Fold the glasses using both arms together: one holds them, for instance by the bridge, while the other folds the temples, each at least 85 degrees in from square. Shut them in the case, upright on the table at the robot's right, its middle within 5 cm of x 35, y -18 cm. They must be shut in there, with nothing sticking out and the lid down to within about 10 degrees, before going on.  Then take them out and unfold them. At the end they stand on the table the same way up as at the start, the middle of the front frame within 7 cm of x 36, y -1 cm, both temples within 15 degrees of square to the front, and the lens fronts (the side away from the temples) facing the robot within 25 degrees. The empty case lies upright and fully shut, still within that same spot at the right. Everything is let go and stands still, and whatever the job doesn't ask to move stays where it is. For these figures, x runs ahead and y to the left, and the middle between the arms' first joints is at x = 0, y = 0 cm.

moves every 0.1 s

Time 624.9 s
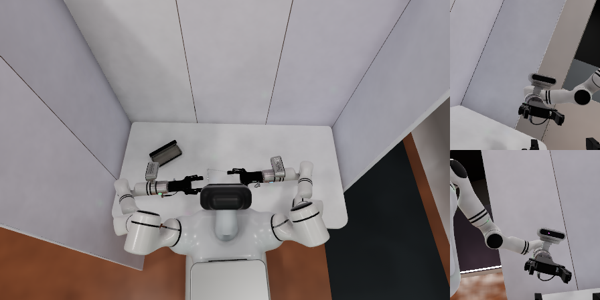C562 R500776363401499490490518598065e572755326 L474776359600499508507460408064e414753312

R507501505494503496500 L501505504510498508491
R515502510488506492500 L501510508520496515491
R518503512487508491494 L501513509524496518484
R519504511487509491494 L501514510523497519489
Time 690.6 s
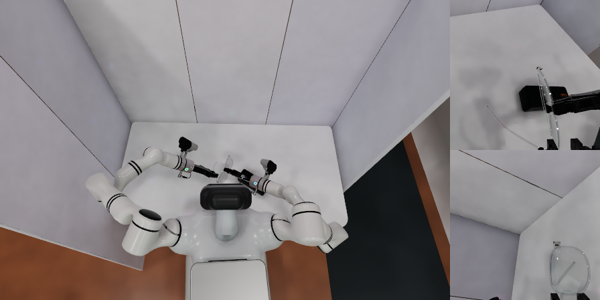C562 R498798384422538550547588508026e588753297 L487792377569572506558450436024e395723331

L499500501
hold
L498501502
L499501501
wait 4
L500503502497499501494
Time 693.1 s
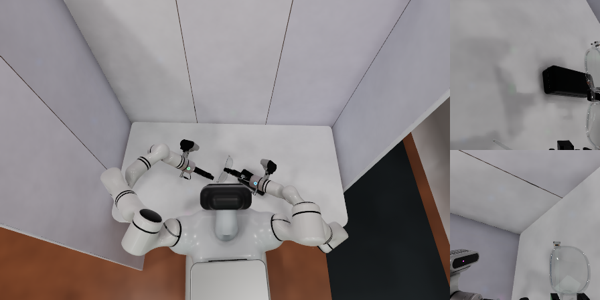C562 R498798384422538550547588509026e588753297 L483808378562578497567445450000e404727338

L497502497
L495491500
L491482502
L506475514504498507500
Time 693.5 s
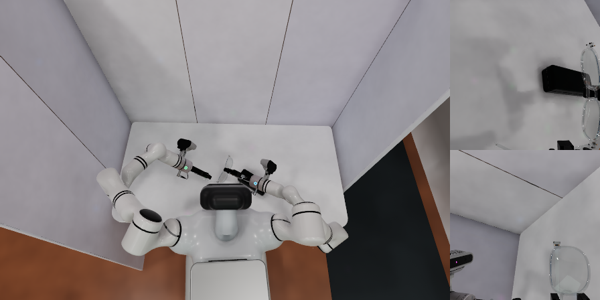C562 R498798384422538550547588509026e588753297 L481805378560580498569446452000e402724338

L522473524507496514500
L530475525507500508500
L522484520504502502500
L516491514
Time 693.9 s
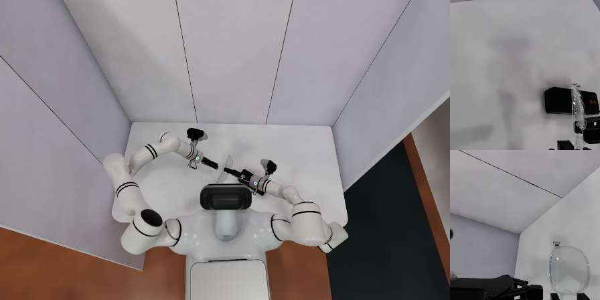C562 R498798384422538550547588509026e588753297 L489796388552585504575457450000e408716347

L516491510
L514493508
L512494506
L508496503
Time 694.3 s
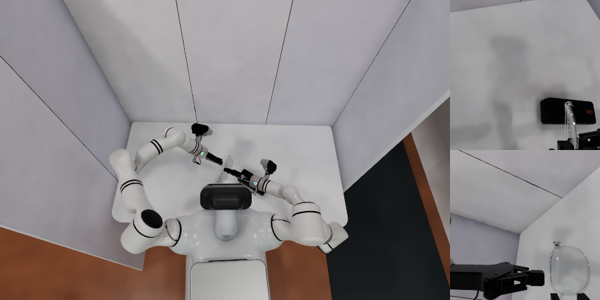C562 R498798384422538550547588509026e588753297 L494794391552585504575456450000e413715350

L507499501
L507501500
L507501500
L505503500
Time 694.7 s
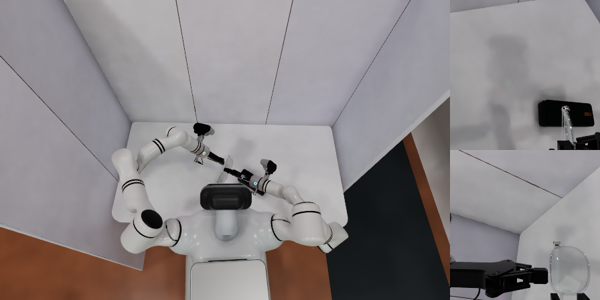C562 R498798384422538550547588509026e588753297 L496794391553585504575456450000e415715351

L505505500
L505506499
L505504500
L503502500
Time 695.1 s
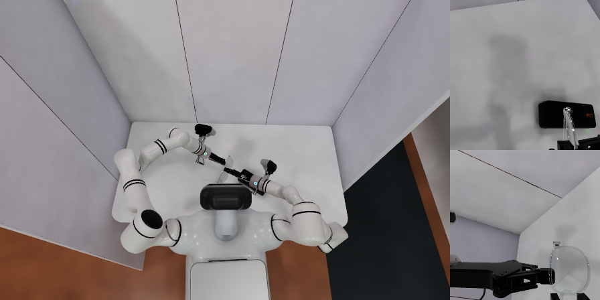C562 R498798385422538550548588508026e588753297 L497796392553585504575456450000e416716351

hold
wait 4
L501501500
L500501500
L498502502
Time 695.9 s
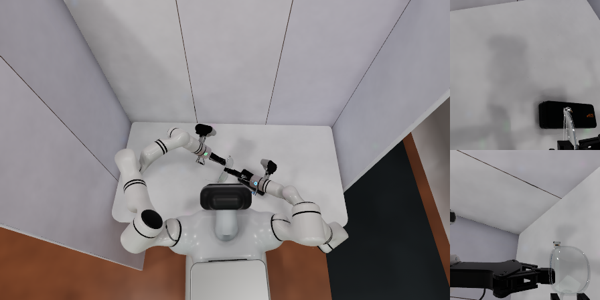C562 R498799385422538550548587508026e588753297 L497797392553585504575456450000e416716351

L496504504
R499499499 L494505506
R499499499 L494504506
R499499500 L494504508
